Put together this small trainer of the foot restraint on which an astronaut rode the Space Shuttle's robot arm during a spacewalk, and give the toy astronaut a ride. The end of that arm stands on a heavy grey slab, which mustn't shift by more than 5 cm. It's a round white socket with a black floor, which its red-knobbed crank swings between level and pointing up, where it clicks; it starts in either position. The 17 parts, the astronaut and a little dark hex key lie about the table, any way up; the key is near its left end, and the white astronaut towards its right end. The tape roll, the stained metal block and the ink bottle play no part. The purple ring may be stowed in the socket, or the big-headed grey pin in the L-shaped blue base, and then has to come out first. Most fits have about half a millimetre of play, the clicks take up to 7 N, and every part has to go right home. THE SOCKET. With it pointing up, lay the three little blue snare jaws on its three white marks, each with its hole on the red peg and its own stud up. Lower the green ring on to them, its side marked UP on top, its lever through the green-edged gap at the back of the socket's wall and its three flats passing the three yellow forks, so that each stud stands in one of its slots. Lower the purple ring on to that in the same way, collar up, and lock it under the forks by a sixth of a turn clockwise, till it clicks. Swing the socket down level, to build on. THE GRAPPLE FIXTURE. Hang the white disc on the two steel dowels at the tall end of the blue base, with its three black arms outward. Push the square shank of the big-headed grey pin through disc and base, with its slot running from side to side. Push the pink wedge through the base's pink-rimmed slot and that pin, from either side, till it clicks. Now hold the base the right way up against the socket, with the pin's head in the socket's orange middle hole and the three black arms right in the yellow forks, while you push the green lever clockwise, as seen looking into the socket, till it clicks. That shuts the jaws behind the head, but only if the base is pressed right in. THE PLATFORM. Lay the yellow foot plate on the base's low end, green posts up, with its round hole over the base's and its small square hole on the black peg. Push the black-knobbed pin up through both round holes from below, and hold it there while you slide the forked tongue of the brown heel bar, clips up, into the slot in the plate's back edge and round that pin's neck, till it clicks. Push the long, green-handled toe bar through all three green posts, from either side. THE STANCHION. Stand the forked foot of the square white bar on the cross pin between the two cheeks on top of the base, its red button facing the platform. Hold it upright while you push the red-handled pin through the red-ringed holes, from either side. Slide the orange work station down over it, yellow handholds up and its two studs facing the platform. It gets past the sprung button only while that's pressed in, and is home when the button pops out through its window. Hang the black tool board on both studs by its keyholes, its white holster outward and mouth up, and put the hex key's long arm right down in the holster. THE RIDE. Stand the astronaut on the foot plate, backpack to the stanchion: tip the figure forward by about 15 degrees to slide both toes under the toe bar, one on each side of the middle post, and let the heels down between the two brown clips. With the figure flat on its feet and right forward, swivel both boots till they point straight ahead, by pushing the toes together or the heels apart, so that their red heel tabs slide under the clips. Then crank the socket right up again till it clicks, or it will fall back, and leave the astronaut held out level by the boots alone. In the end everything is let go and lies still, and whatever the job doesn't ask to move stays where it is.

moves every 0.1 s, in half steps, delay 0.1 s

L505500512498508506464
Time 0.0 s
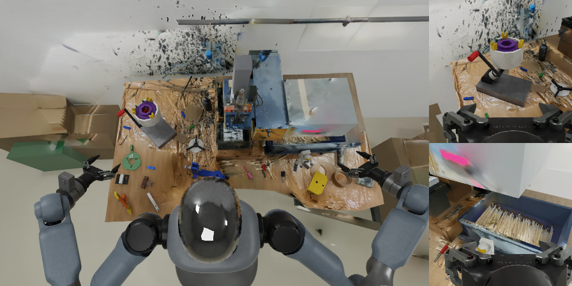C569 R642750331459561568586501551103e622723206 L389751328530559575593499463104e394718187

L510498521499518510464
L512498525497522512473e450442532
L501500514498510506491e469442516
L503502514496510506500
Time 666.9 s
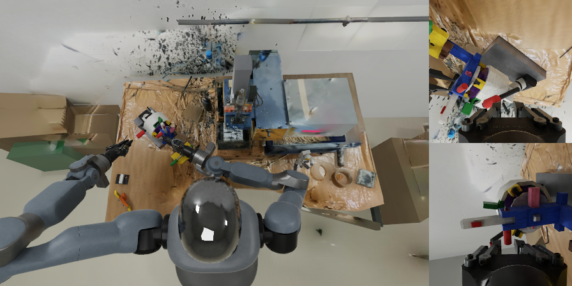C569 R437768359414512550506599486022e590763298 L402761352524564573404524511022e381644237

L484514479490490501500
L491508487494494500500
L495508484492494501500
L488510481490492501500
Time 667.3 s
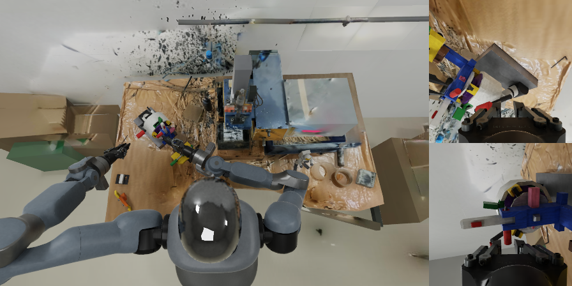C569 R437768359414512550506599486022e590763298 L399763349520568570403524504022e383642237

L488512479490492501500
L486512477490490501500
L486514475490490499500
L492510481492494499500
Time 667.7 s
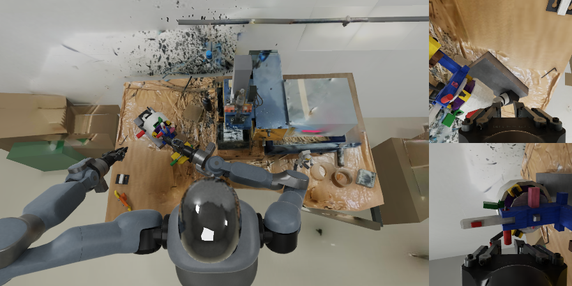C569 R437768359414512550506599486022e590763298 L396765345515573567403523496022e385640237

L490510481492494501500
L490512479492492501500
L490514475492490501500
L490512475490490501500e515484509
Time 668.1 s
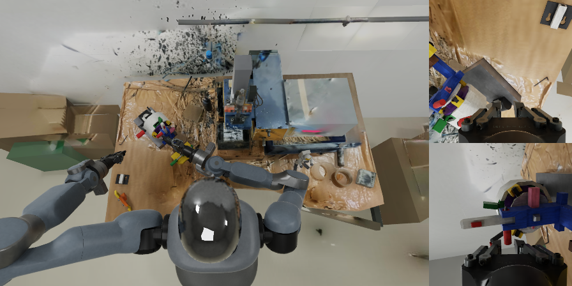C569 R437768359414512550506599486022e590763298 L394767341511577563403523489022e387638237

L490512475490492501500e515482511
L492510479492494501500
L492512477490492501500
L492512475490492501500
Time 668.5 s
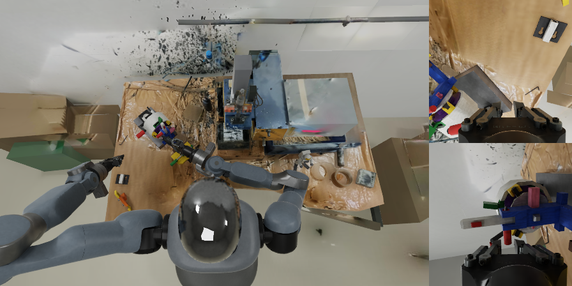C569 R437768359414512550506599486022e590763298 L391770336506581559404521482022e389636238

L494510474492492501500
L492512473490492501500
L494514472490492499500
L492510475492492501500
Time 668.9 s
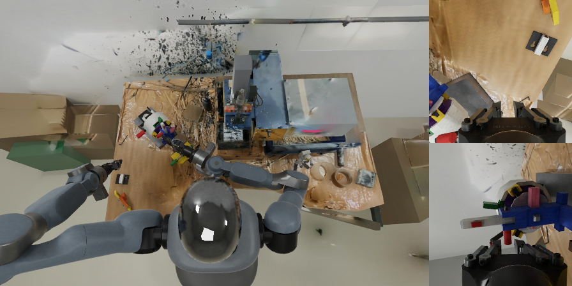C569 R437768359414512550506599486022e590763298 L389772331503585553405519474022e391634239

L497506482494496500500
L499508482494496500500
L496510478492492501500
L496510472490492501500
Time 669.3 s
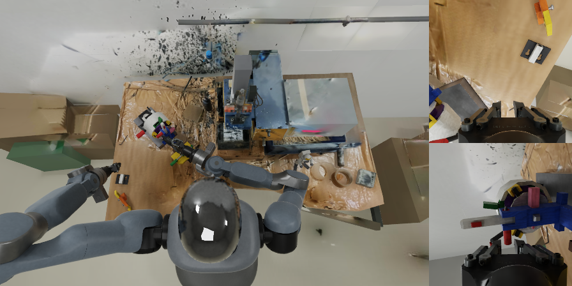C569 R437768359414512550506599486022e590763298 L387775326499587549407517468022e392633240

L496510472492494501500
L494510472492492501500
L494510470490492499500
L498508480492494499500
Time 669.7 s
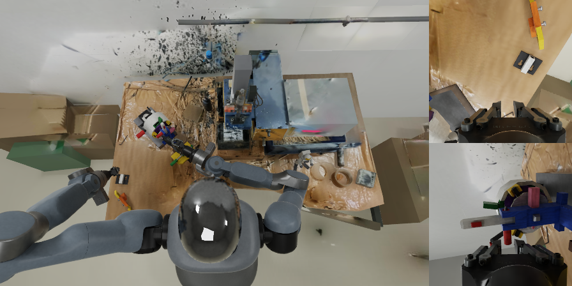C569 R437768359414512550506599486022e590763298 L385776321496590544408514463022e393632240

L496506480494494500500
L496508476492494501500
L498510470492494501500
L498510472492492501500
